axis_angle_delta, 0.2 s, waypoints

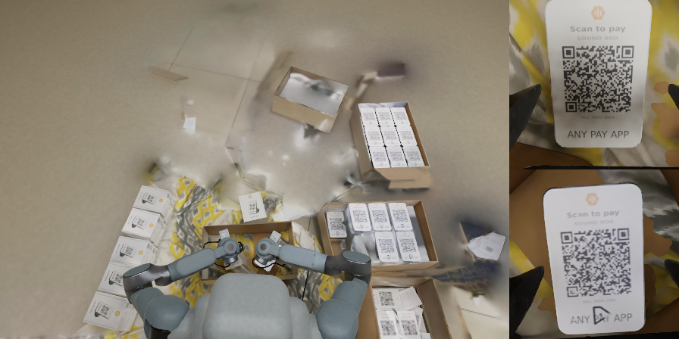R 341 -70 87, 15 -9 -98, -49 -87 0, 101. L 337 136 88, 16 6 -99, 37 -93 0, 101. Camera 27 -15 1568, 48 3 -88, 5 -100 -1

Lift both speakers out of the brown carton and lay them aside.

right position: 0.1 0.6 -0.5; rotation: 0.05 0.01 1.00 0.5
left position: -0.2 0.4 -0.7; rotation: 0.23 0.93 -0.29 0.1
